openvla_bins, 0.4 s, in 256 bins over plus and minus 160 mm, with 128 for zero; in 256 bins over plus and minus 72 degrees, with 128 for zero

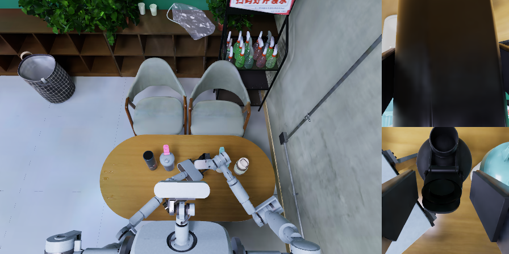R 93 218 1357, -3 13 99, 100 -4 4, 52. L 86 249 1492, 69 -22 69, -61 -69 39, 81. Camera 1526, 0 -46 -89

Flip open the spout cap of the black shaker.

129 126 120 128 128 128 255 128 128 128 128 128 128 115
